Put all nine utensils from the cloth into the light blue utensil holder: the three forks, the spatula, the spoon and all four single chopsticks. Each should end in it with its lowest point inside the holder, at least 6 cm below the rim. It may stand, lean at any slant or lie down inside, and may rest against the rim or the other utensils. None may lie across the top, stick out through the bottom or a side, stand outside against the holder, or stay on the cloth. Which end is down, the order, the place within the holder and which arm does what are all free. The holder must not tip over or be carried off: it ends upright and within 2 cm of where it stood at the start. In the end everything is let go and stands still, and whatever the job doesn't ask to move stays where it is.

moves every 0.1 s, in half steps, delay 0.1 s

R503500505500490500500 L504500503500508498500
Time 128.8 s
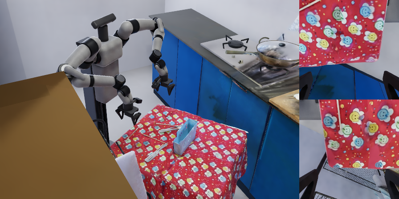C535 R470780598498600502583503444089e397691581 L523778671502600498417503556089e509692748

R505500505500484500500 L510498503499516496500
R509500509500472502500 L517500510501528496500
R515500510500462502500 L528498514501536492500
R518500517500452500500e515476506 L532496516501542490500e477458509
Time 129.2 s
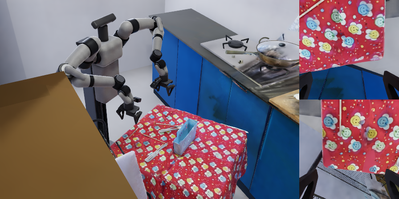C535 R472780600498600502591502459089e398690582 L524779671504600497428505569090e507689750

R520500517500448500500e519476507 L532498518501548490500e477458509
R529494512498446498500 L543488514498550486500
R533492513496446497500 L545488510498552484500
R522500517498446500500 L538496515500550488500
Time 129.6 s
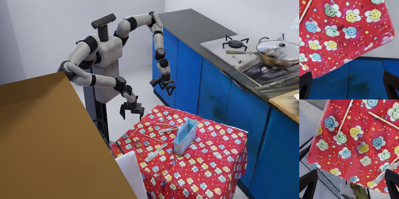C535 R477781605499600502600501497089e401688582 L529779675508600495458507590090e503683752

R522502517498446500500 L536496515498550488500
R522502515498446502500 L539492513498550486500
R524500517498446502500 L537492513498552488500
R528496516498446500500 L537494511498552488500
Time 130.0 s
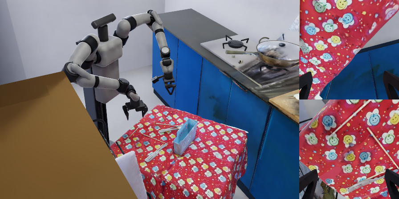C535 R480782610498600502593501537089e405689582 L534780678513599491495510599090e501681754

R528498516498446500500 L537494513498550488500
R526500514498446498500 L535494513498550488500
R528500516498448498500 L533494511498552488500
R526500514498456498500 L531496510498552488500
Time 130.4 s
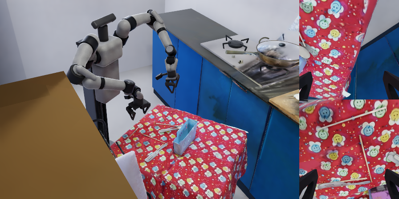C535 R485783614498600501570500571089e412692581 L541779682516597484534510594090e501681754

R526498516498460498500 L531498510498552488500
R519498511500472498500 L529498508495552489500
R517498506500482498500 L527500510497552490500
R512498500500492498500 L523502511497550490500
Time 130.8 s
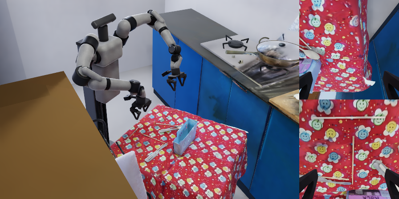C535 R488783617498600500549501587089e418694581 L549777684518595475567506574090e502681753

R508496499 L523502509497550492500
R506496497 L521502509497542492500
R507496495 L519500507497536492500
R507496495 L512500502497526495500
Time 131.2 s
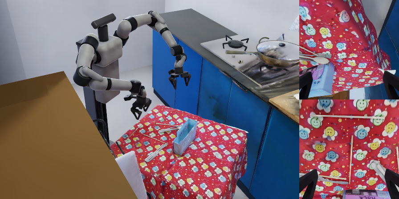C535 R488783618499600500547500588089e419694581 L553777687516594468588501547090e503682753

R507496495 L512500504499518496500
R505498497 L505500497498510498500
L503500494
L501500496
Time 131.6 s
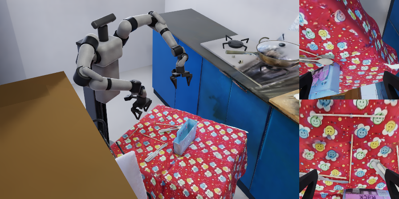C535 R489783617499600500547500588089e419694581 L555777688515593466593499537090e503683753

L501500496
L501500496
L501500496
hold
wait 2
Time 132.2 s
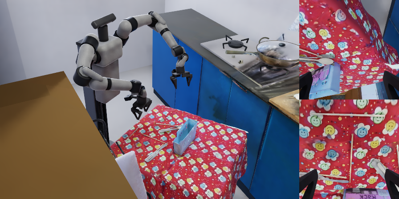C535 R489783617499600500547500588089e419694581 L555778687514593466593499537090e503683753

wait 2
R506514499497500495460
R513528494493500489460
R517548492490502483460
R517564494489502480467
